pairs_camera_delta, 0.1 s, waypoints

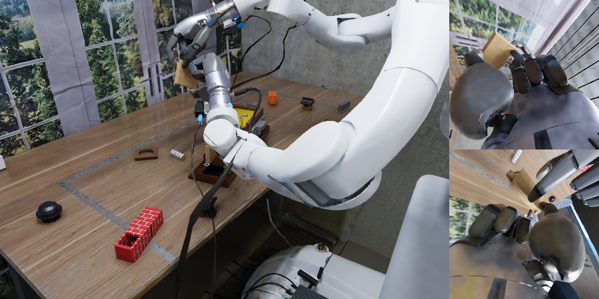R -120 -230 950, -19 98 7, 78 19 -59, 12, tips -64 -149 226, -63 -170 226, -38 -144 129, -10 -143 128, 2 -156 117. L -89 -203 955, -78 -19 59, 19 -98 -8, 71, tips -75 123 224, -74 208 224, -30 148 125, -9 148 127, 6 160 114. Camera 550, 0 -88 -48

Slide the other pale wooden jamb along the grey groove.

R: position x=+0 y=-1 z=+1 rotation rx=+0.4 ry=-0.1 rz=-0.1 grip=-12 thumb thumb_x=+0 thumb_y=+0 thumb_z=+0 middle middle_x=+0 middle_y=+0 middle_z=+0 | L: position x=+9 y=+3 z=-6 rotation rx=-0.1 ry=-0.3 rz=-0.7 grip=+3 thumb thumb_x=+0 thumb_y=+1 thumb_z=+0 index index_x=+0 index_y=+0 index_z=+0
